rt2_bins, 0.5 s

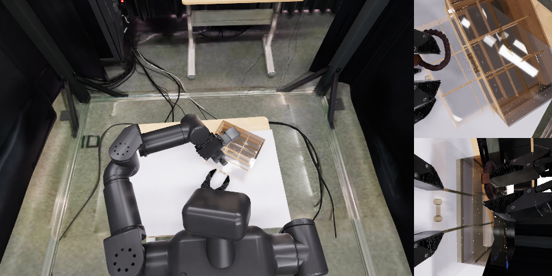R 382 -55 42, 82 -51 -26, -53 -85 0, 32. L 426 -53 122, 16 -26 -95, -85 -53 1, 6. Camera -22 34 1206, 46 -2 -89, -5 -100 0

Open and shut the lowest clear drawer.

0 121 133 129 128 128 128 255 122 122 112 128 128 128 255
